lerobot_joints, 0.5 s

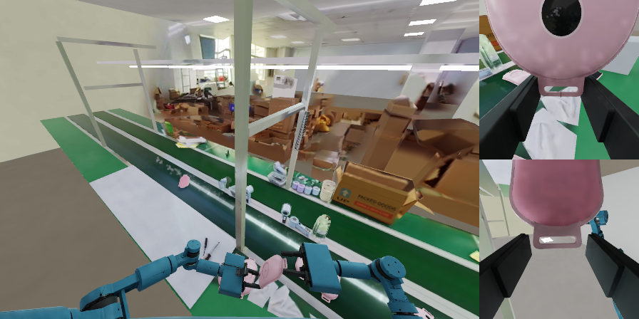R joints 107 -91 93 89 85 -87 -76, 374 -171 345, 12 99 -4, -99 12 -4, 52. L joints -112 -97 142 -47 -108 50 113, 394 -87 171, -12 -97 -21, -99 13 -5, 38. Torso joints 420. Base. Camera 53 -4 949, 87 0 -50, 0 -100 1
{"right_j1.pos": 107.4, "right_j2.pos": -90.6, "right_j3.pos": 93.3, "right_j4.pos": 88.8, "right_j5.pos": 85.3, "right_j6.pos": -87.0, "right_j7.pos": -75.9, "right_grip.pos": 73, "left_j1.pos": -112.0, "left_j2.pos": -96.5, "left_j3.pos": 142.2, "left_j4.pos": -47.4, "left_j5.pos": -107.8, "left_j6.pos": 49.8, "left_j7.pos": 113.1, "left_grip.pos": 53, "t1.pos": 420.2, "forward.pos": 0.0, "left.pos": 0.0, "turn_left.pos": 0.0}

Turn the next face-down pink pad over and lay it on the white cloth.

{"right_j1.pos": 108.8, "right_j2.pos": -85.1, "right_j3.pos": 96.4, "right_j4.pos": 93.7, "right_j5.pos": 90.5, "right_j6.pos": -90.4, "right_j7.pos": -69.6, "right_grip.pos": 90, "left_j1.pos": -112.0, "left_j2.pos": -96.5, "left_j3.pos": 142.2, "left_j4.pos": -47.4, "left_j5.pos": -107.8, "left_j6.pos": 49.8, "left_j7.pos": 113.1, "left_grip.pos": 0, "t1.pos": 420.2, "forward.pos": 0.1, "left.pos": 0.0, "turn_left.pos": 0.0}
